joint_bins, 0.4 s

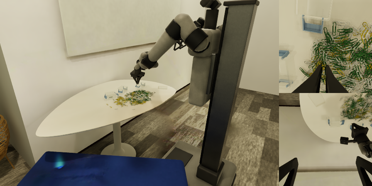R joints 45 77 109 -142 23 -68 -92, 275 -243 360, 57 1 -82, -3 100 -1, 90. L joints -39 0 -53 -76 -27 62 -60, 519 -67 86, 14 -16 -98, -97 -21 -11, 7. Camera -319 979 540, 57 -73 -38, -79 -62 0

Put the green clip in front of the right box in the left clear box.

128 128 128 128 128 128 128 254 115 156 118 125 123 89 122 19
